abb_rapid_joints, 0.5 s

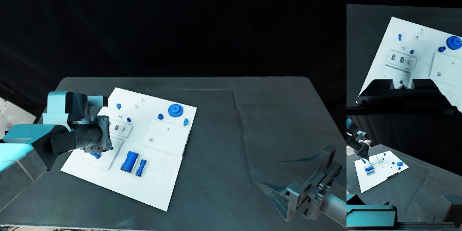R joints -6 61 47 -26 -34 -25, 298 -198 161, 69 49 -53, 58 -81 0, 73. L joints 0 102 75 -34 0 -1, 397 250 65, 47 0 -88, 2 -100 1, 10. Camera 238 19 530, 51 4 -86, 3 -100 -3
T_ROB_R: MoveAbsJ [-5.5,61.1,47.4,-26.2,-33.9,-24.6], vmax, fine, tool0;
T_ROB_R: g_MoveTo 73.3;
T_ROB_L: MoveAbsJ [-0.1,102.2,74.7,-34.4,-0.2,-1.3], vmax, fine, tool0;
T_ROB_L: g_MoveTo 9.7;

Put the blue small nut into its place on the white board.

T_ROB_L: MoveAbsJ [0.8,102.0,72.6,-31.7,0.3,0.5], vmax, fine, tool0;
T_ROB_L: g_MoveTo 0.0;
